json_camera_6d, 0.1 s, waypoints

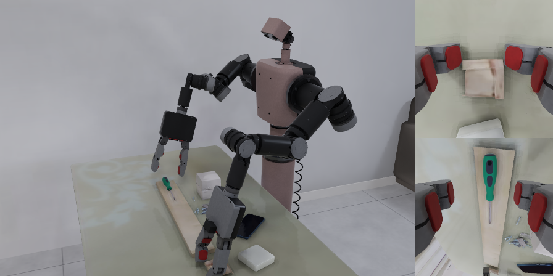R -176 149 1839, -23 97 5, 92 20 32, 106. L -6 416 1311, -28 93 22, -35 -32 88, 50. Camera 857, 0 -94 -34
{"right": {"position": [-0.176, 0.149, 1.839], "rotation": [-0.306, -0.120, 0.944, 0.924, 0.201, 0.325], "gripper": 0.106}, "left": {"position": [-0.006, 0.416, 1.311], "rotation": [-0.893, -0.173, -0.416, -0.349, -0.318, 0.882], "gripper": 0.050}}

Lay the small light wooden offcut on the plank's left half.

{"right": {"position": [-0.176, 0.149, 1.839], "rotation": [-0.306, -0.117, 0.945, 0.923, 0.207, 0.325], "gripper": 0.106}, "left": {"position": [-0.008, 0.396, 1.304], "rotation": [-0.896, -0.179, -0.407, -0.341, -0.311, 0.887], "gripper": 0.037}}
